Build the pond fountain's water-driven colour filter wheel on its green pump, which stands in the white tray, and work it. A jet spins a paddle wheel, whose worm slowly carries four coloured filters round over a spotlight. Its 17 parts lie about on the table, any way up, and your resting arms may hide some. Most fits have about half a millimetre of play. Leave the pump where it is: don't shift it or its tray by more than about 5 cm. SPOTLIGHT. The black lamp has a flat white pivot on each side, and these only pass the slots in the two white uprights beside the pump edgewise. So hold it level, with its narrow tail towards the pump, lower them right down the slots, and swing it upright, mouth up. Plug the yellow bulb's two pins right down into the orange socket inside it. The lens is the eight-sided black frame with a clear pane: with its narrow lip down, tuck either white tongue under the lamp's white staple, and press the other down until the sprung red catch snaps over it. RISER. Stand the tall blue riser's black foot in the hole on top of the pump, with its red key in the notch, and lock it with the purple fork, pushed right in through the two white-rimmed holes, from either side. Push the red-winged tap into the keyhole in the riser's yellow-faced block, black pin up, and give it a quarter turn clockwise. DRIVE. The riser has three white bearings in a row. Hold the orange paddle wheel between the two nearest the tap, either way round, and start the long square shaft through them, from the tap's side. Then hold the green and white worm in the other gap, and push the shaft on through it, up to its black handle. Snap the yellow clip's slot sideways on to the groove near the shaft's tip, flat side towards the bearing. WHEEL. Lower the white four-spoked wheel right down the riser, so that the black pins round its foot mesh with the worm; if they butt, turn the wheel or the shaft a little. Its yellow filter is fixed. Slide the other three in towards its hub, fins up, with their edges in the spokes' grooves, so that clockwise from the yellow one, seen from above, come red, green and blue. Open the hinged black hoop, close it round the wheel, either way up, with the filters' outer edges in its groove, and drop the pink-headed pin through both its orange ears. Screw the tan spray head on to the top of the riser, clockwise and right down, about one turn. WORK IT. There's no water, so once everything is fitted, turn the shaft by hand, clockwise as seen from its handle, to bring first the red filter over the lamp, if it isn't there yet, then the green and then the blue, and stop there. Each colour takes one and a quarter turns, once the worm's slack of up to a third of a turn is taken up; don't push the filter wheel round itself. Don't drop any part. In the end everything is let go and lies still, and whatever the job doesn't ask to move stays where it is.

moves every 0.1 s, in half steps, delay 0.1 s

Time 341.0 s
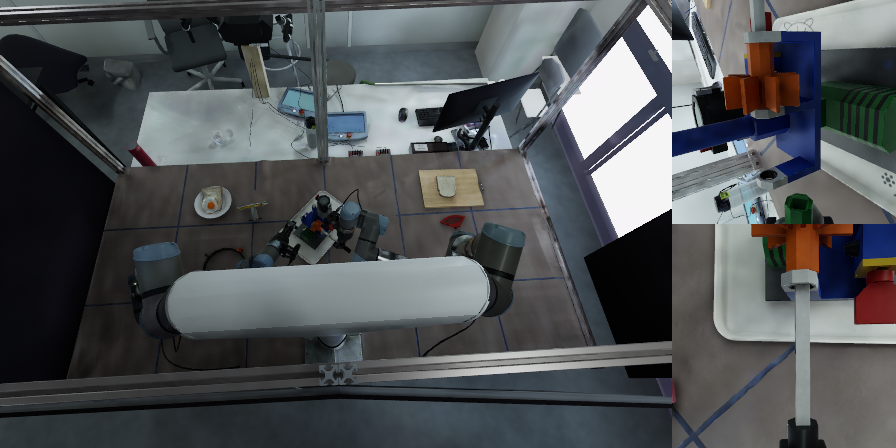C564 R511873400490599491561513578019 L455866425531549581465586462032

L539486516523498481490
L531488514519498485490
L529490514519498485490
L529492512517498487490
L529492512517500487490
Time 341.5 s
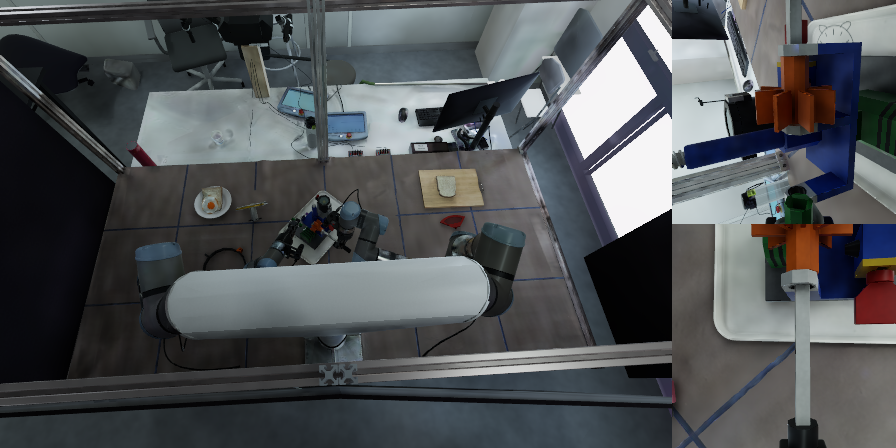C564 R511873400490599491561513578019 L460864428534537586473592471032

L527494512517500487490
L525494512515500487490
L523494509515500487490
L519496509513498489490
L518496507511498491490
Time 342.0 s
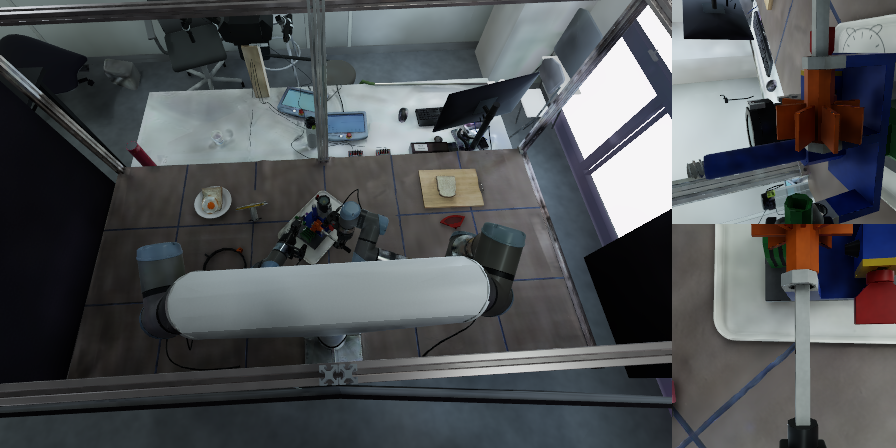C564 R511873400490599491561513578019 L465863430537527589480596479032

L518498507510498493490
L516498507508500492490
L516498505508500492490
L514498505508500494490
L512500505506500494490
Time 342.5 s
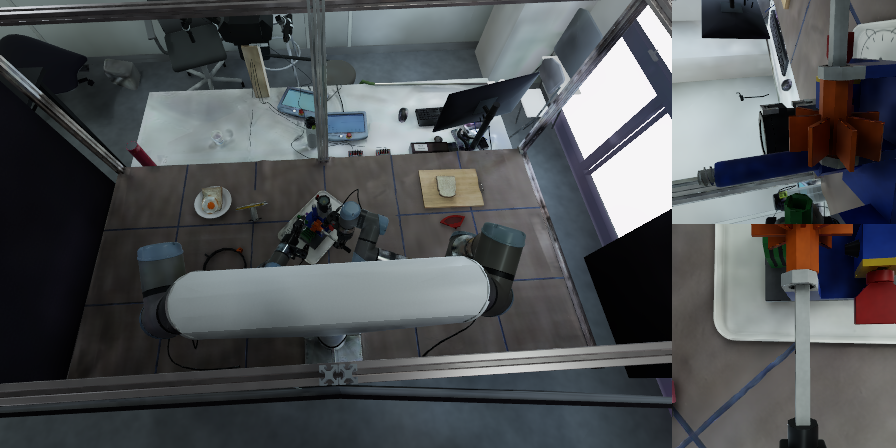C564 R511873400490599491561513578019 L467862431537521590484597484032

L510500505506500494490
L510500505506500494490
L508500502506500496490
L508500502504500496490
L508500502504500496490
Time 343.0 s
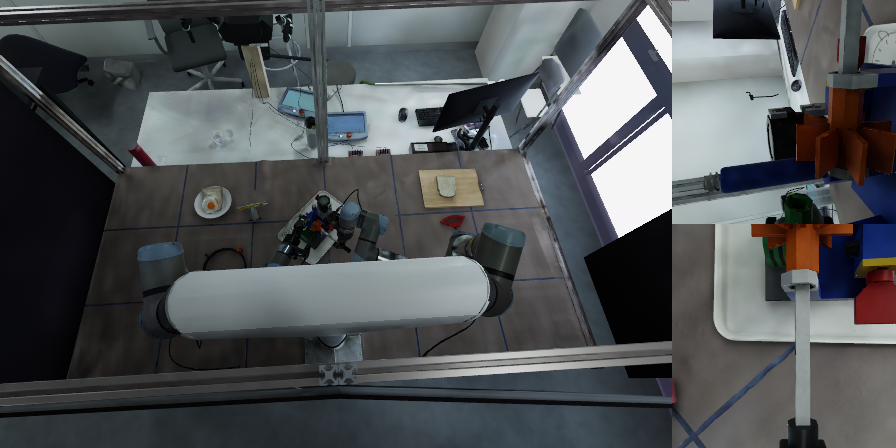C564 R511873400490599491561513578019 L469862431538517591487598487032

L508500502
L506502502504500496490
L506502502
L506502502504498496490
L506500502504498496490
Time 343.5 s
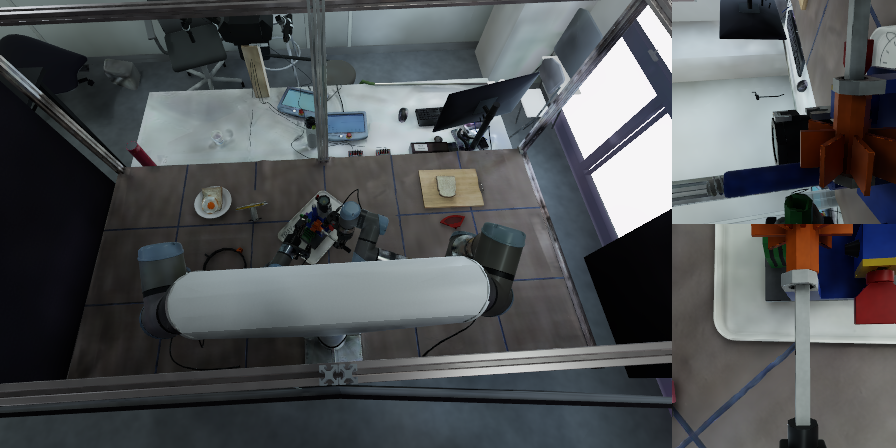C564 R511873400490599491561513578019 L470861432538515591488599489032

L508500502504498496490
L508500502504500496490
L506500502
hold
hold
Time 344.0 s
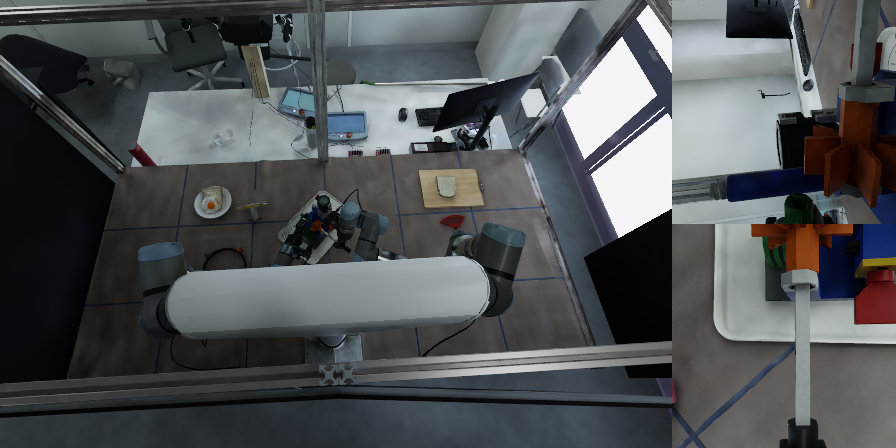C564 R511873400490599491561513578019 L471861432538512592490599490032

hold
hold
hold
hold
hold
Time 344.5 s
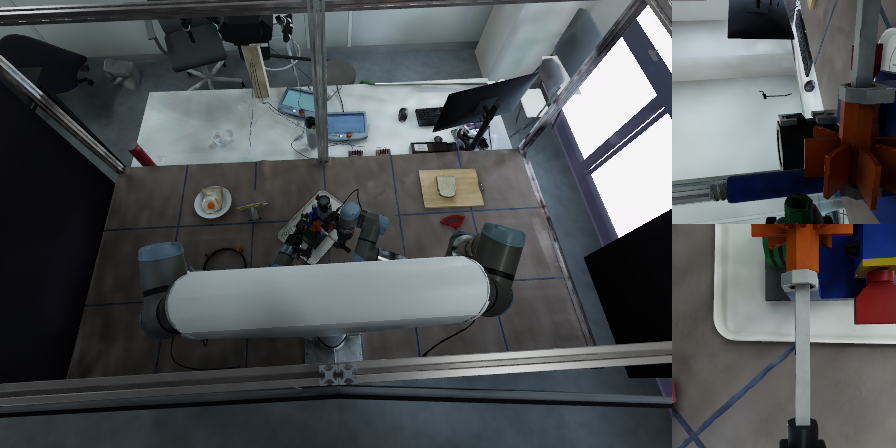C564 R511873400490599491561513578019 L471861432538512592490599491032

hold
L498502500506500506490
L498504502509500511490
L496506502513502515490
L498504502511502513490
L500506500507502510490
L500506500506500506490
L502506500
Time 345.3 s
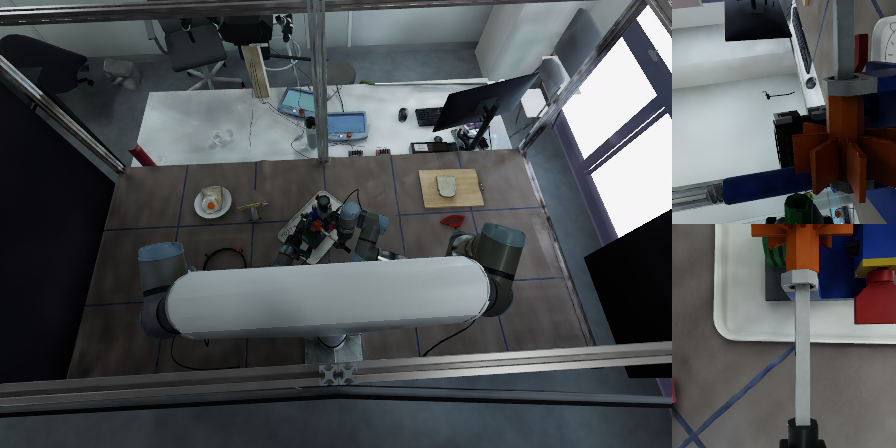C564 R511873400490599491561513578019 L471862432538509592484599496032

L502508500
L502506500
L502508500
L502508502
L502508502
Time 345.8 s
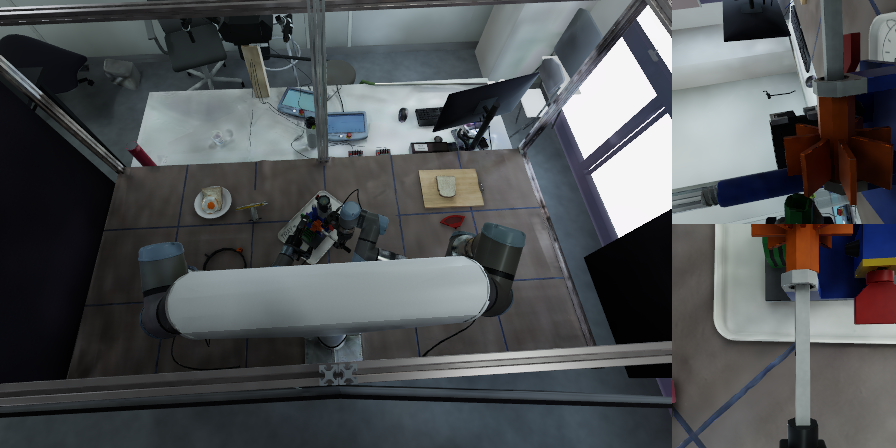C564 R511873400490599491561513578019 L471863433537509592483599497032

L502508502
L502506500
L502506500
L502506500
L502506500
